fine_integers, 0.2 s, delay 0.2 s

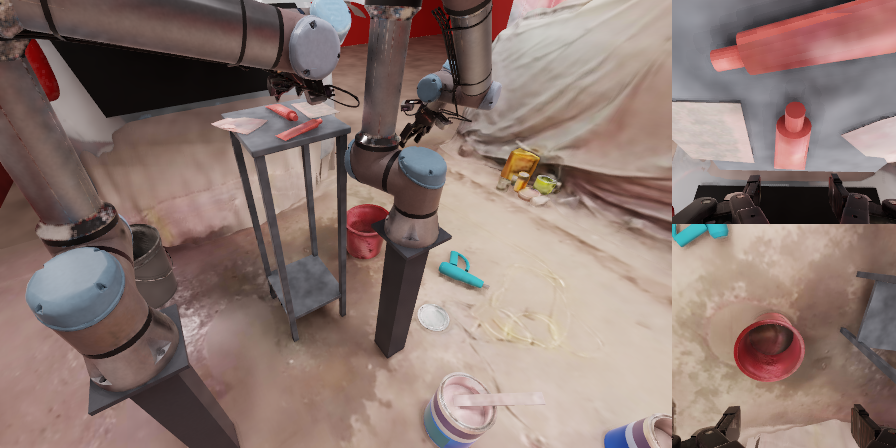R 355 -638 705, 36 16 -92, -17 98 10, 88. L 344 -158 974, 80 1 -60, -2 100 0, 59. Camera -452 149 1213, 67 -38 -64, -50 -86 -2
35539,-63809,70509,-2013,27430,1862,8760,34374,-15810,97362,-180,22130,67,5949

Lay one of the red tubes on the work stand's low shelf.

35565,-63791,70530,-2026,27433,1846,8760,36473,-15785,92036,-183,22138,71,5960
